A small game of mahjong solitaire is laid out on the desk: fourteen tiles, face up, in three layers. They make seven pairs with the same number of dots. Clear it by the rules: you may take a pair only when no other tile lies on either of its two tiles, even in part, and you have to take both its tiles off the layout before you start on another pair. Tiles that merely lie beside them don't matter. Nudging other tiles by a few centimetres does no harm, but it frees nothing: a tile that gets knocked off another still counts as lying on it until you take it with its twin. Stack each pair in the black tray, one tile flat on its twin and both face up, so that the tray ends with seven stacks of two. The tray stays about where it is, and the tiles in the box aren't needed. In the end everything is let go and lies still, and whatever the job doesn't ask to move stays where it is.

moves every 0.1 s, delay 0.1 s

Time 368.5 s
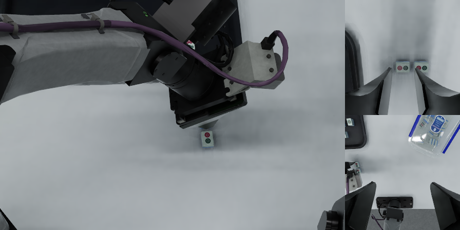C565 R567602348501587549600499500087 L517670334556582505508501400034

hold
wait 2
L499504499500500500493
L499507499500500500493
L499509499500500500495
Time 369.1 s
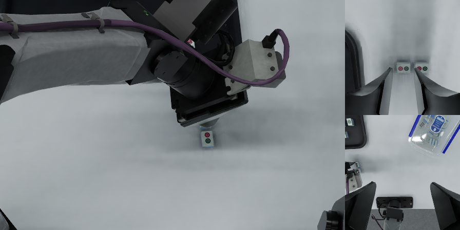C565 R567602348501587549600499500087 L517670334557582505508501400028

L499512499
L498516498
L496519497
L494520495498500502500
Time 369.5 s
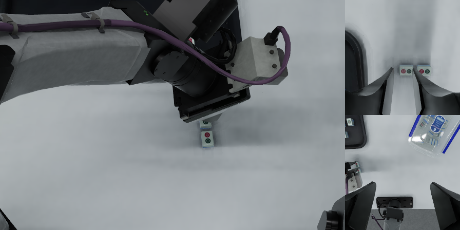C565 R567602348501587549600499500087 L519669336559580507508503400028

L493520494497500503500
L493519494497500503500
L493518494497500503500
L493519494497500504500
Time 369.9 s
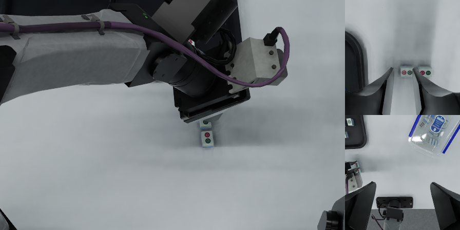C565 R567602348501587549600499500087 L519670336559580508508504400028

L493519493496500504500
L494517494496500504500
L495511496498500502500
L498504498
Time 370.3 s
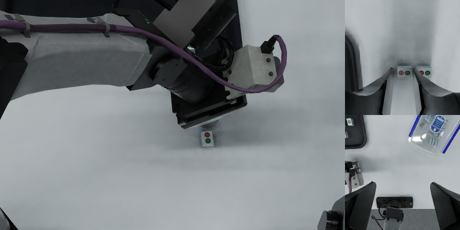C565 R567602348501587549600499500087 L517674334557582505508501400028

hold
L501498501
L501498501
L501498501
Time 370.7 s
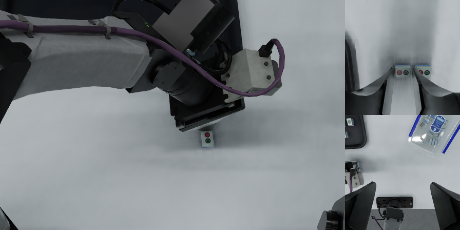C565 R567602348501587549600499500087 L517675334557582505508501400028

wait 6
L500499500500500500484
L501499500500500500484
L500499500500500500490
L500499500500500500491
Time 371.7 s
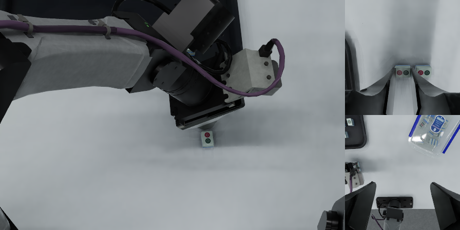C565 R567602348501587549600499500087 L517675334557582505508501400022

L501499500500500500491
L501499500
L500494500
L500489501
L501479504
L500469507
L500466519
L498468528
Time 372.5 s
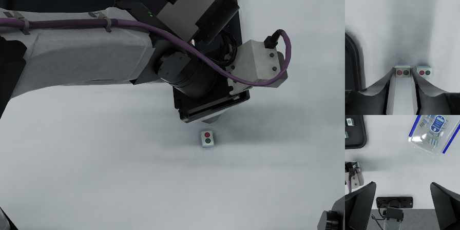C565 R567602348501587549600499500087 L519669336557582506508501400022

L496473535
L494487536497502502490
L493501534495503504490
L493508533494504505490
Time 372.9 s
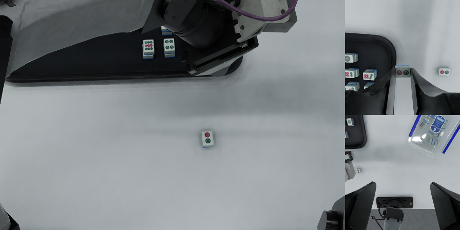C565 R567602348501587549600499500087 L520659353559580510511504401022

L494508521495504504490
L495511521496504503490
L496515520496504502490
L497517526496504502490
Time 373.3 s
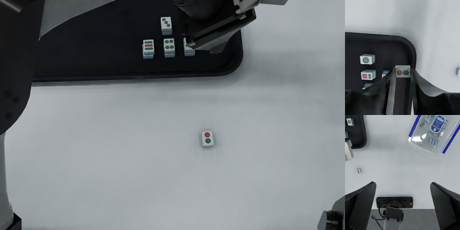C565 R567602348501587549600499500087 L521660361558581509510504401022

L495515518496503502490
L495518508496503502490
L496520501497503501490
L497522500497503501490
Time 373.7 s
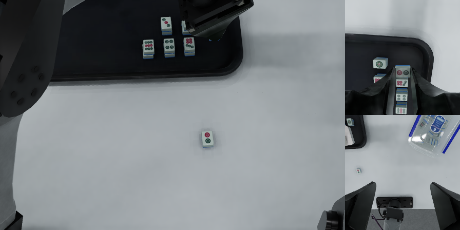C565 R567602348501587549600499500087 L520664367557582508510503401022

L497523501497503501490
L497520502498503500490
L497519501
L497519501
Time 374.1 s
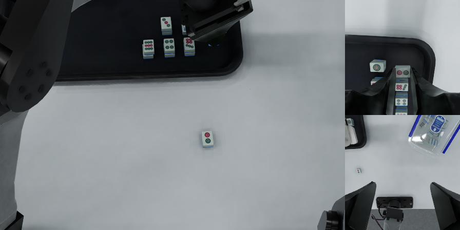C565 R567602348501587549600499500087 L521667367557582507509502400022

L497521500
L496523499
L496524498497502501490
L495520498497502501490
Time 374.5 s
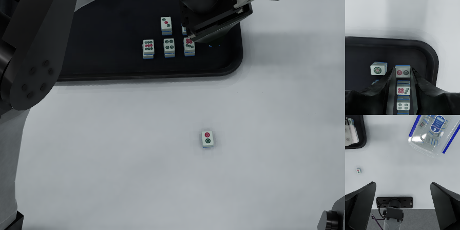C565 R567602348501587549600499500087 L521669368557582507509502400022

L495517498
L495515498
L495514498
L495514498
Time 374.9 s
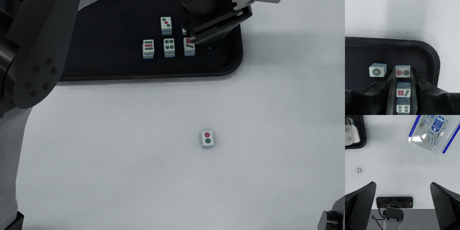C565 R567602348501587549600499500087 L521670368557582507509502400022

L495513497
L497508498
L499503499
hold
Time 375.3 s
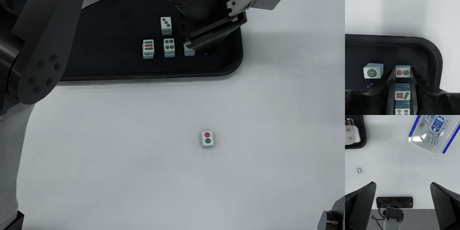C565 R567602348501587549600499500087 L520674367556582504507500400022

hold
hold
hold
L500499500500499500514
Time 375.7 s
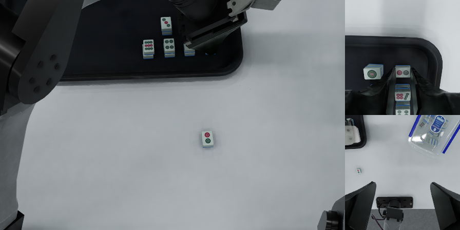C565 R567602348501587549600499500087 L520674367557582504507500400022

L500499500500499500513
L500499500500499500511
hold
hold
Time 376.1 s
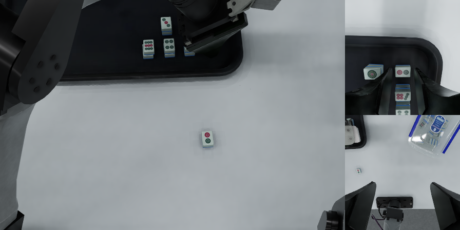C565 R567602348501587549600499500087 L520674367557582504507500400034

hold
L500494500
L500489500
L500478500
L499466500
L499449489
L499435478
L497442463
L498455455
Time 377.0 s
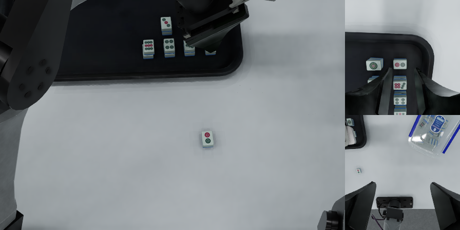C565 R567602348501587549600499500087 L519660362558581505508500400034

L497475446
L496491460
L496497466
L498498468503497500500
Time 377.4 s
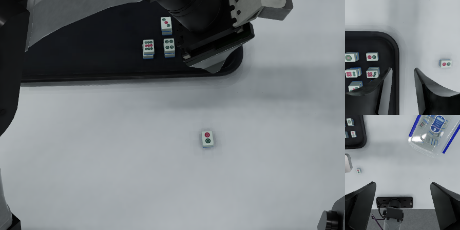C565 R567602348501587549600499500087 L518659349557582501506497400034

L498498461504498500500
L503491473505498498500
L506492478506498497500
L504497480506497497500
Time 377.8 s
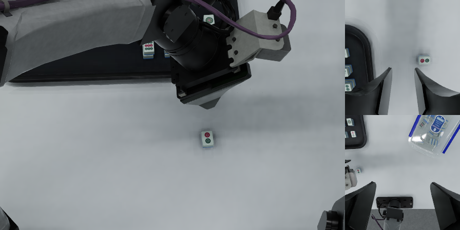C565 R567602348501587549600499500087 L517662337556583500506496400034

L502502475505497498500
L504497482505498498500
L506495491506497497500
L506496495506497496500
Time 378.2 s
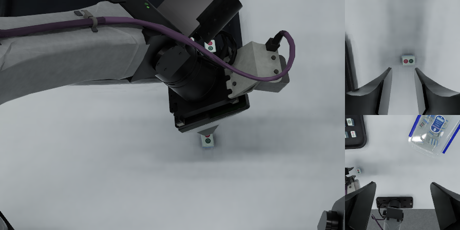C565 R567602348501587549600499500087 L516666329555584500506496400034

L505499493506497497500
L505498493505498497500
L506494498505498497500
L506493502506498496500
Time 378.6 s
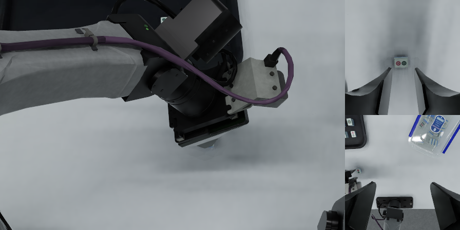C565 R567602348501587549600499500087 L516670325554584500507496400034

L506494504506498497500
L505496503505499497500
L506497504505499497500
L505499503504499498500
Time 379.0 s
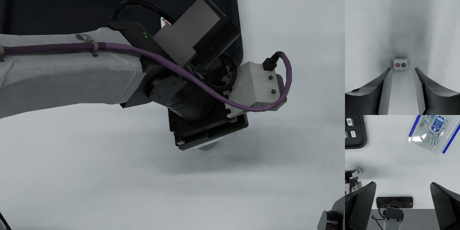C565 R567602348501587549600499500087 L516671325556583502508497400034

L505497503504499498500
L505496503504499499500
L504496503504499499500
L503496502503499499500
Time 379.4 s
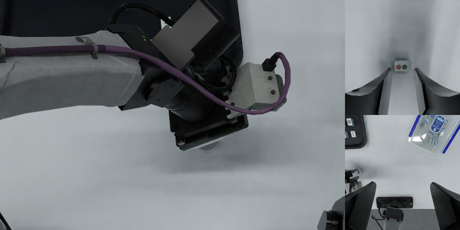C565 R567602348501587549600499500087 L517671326557582503508498400034

L503496501
L503496501
L503496501
L502496502
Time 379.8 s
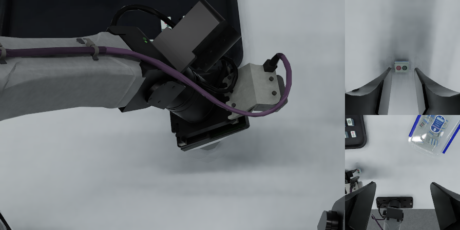C565 R567602348501587549600499500087 L517671325556582504508499400034

L501496502
L500496501
L501496501
L501497500
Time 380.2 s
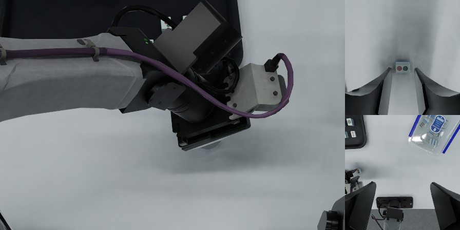C565 R567602348501587549600499500087 L517671326557582505509500400034

hold
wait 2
L500503500
L500506500500501500500
L500508500
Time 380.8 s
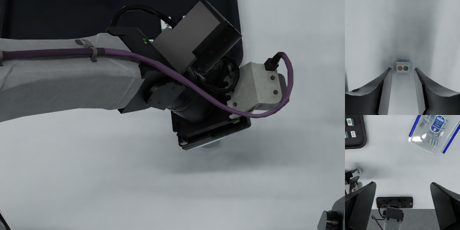C565 R567602348501587549600499500087 L518671326557582506509501400034

L500509500
L500511500
L500514500
L500513500
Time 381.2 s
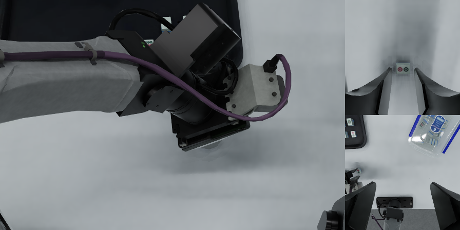C565 R567602348501587549600499500087 L518671326558581507509502400034

L500511499
L499511499
L498511499498501503500
L498512498498501503500
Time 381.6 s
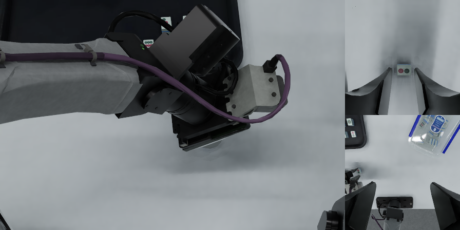C565 R567602348501587549600499500087 L518671326559581507509502400034

L498512498498501503500
L498510498498501502500
L499505499
hold
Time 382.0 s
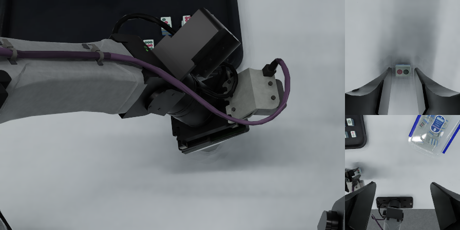C565 R567602348501587549600499500087 L517674326557582506509501400034

hold
hold
L500500500500501500478
L500500500500501500478
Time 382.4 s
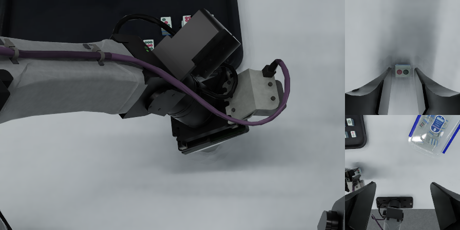C565 R567602348501587549600499500087 L517674326557582506509501400027

L501500500500501500486
L501500500500501500491
L500500500500500500491
L500500500500500500491
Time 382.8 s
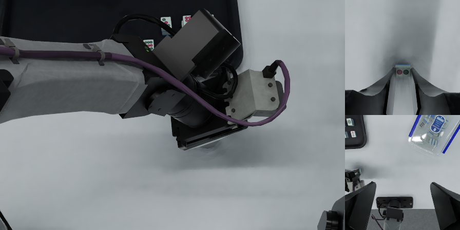C565 R567602348501587549600499500087 L517674326557582505508501400022

L500495500
L500491500
L500483504
L500474507
L502465523
L502460537
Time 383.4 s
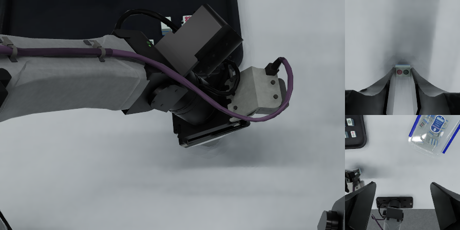C565 R567602348501587549600499500087 L519671328557582505507501400022

L499466545
L495480542498501502490
L492492533496502504490
L493496532495503504490
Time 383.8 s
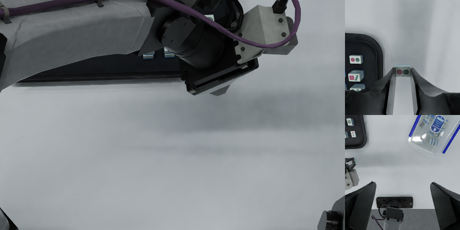C565 R567602348501587549600499500087 L520662345559580508509504401022

L496495534496502503490
L497494535497502502490
L497499533497502502490
L496503528497502502490
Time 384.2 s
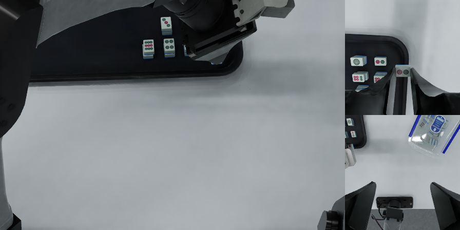C565 R567602348501587549600499500087 L521661358558581507509503400022

L496505524497502502490
L495503512497501502490
L496504507497501501490
L497505504
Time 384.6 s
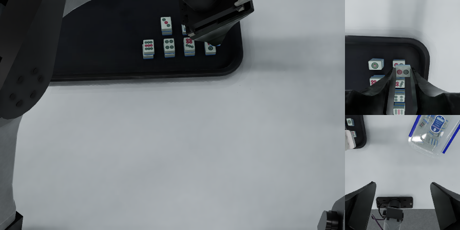C565 R567602348501587549600499500087 L520664365557582506507502400022

L498508506
L497508507
L498503507
L499500506
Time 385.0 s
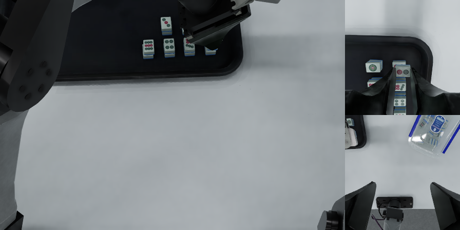C565 R567602348501587549600499500087 L520668366556583503507500400022

L501499506
L501502505
L500504505
L500505504
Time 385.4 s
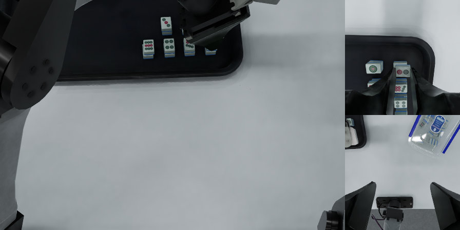C565 R567602348501587549600499500087 L520669366556582504506500400022

L499504503
L498504502
L497503501
L497503500
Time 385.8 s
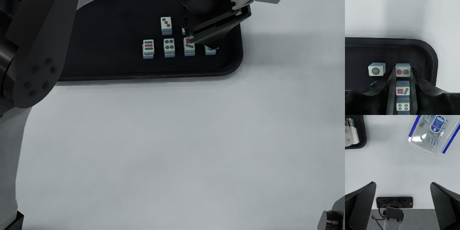C565 R567602348501587549600499500087 L521669367557582505506501400022

L497503500
L497503500
L497503500
L498502499
L498501499
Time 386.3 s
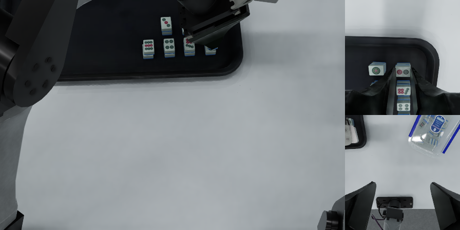C565 R567602348501587549600499500087 L520670367557582504507500400022

L499501498
hold
hold
hold
hold
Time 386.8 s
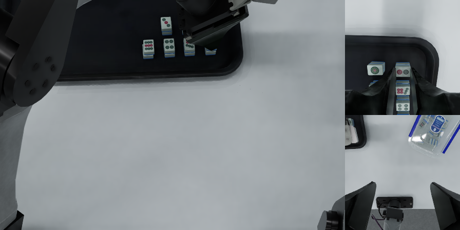C565 R567602348501587549600499500087 L520670367557582504507500400022

L500500500500500500514
L500500500500500500509
L500499500500500500507
hold
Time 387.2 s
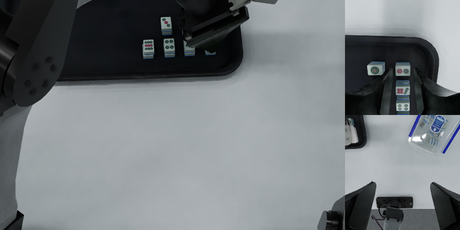C565 R567602348501587549600499500087 L520670367557582504507500400031

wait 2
L500495500
L500490500
L500477500
L500465500
L490448500
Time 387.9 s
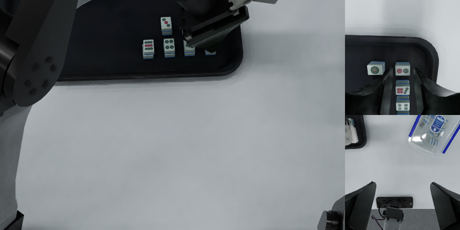C565 R567602348501587549600499500087 L520669367556582503507499400031

L479437499
L469432496
L466427494
L477443492
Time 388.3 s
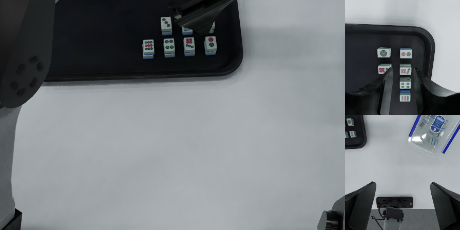C565 R567602348501587549600499500087 L513655369557582505509499400031

L487463490
L495479489
L497484491
L499483494
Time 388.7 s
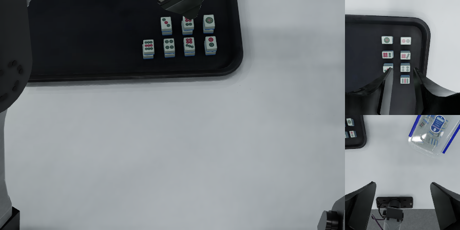C565 R567602348501587549600499500087 L510649368557582504508499400031

L499483496
L500483497503501499500
L501485498503501499500
L501488499
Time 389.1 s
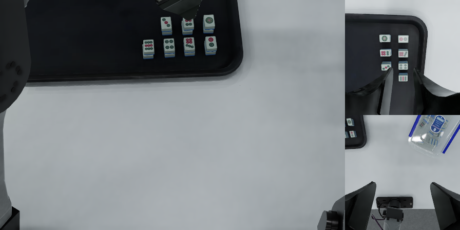C565 R567602348501587549600499500087 L509647367557582504507499400031

L501495501
hold
L500504500
L500503500
